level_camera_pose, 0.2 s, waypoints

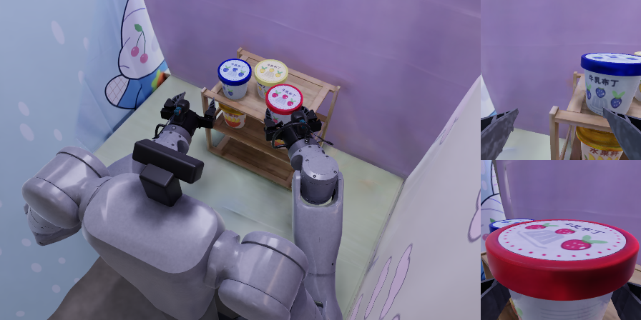R 110 754 672, -23 14 96, 97 0 23, 75. L -115 781 730, 25 14 96, 97 -1 -25, 82. Camera 1107, 0 83 56, 100 0 0
R527689418477514596597500523075 L471695433525514596597499475082

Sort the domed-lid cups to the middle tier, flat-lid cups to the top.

R532691423477513596597500523071 L471695433524514596597500476083
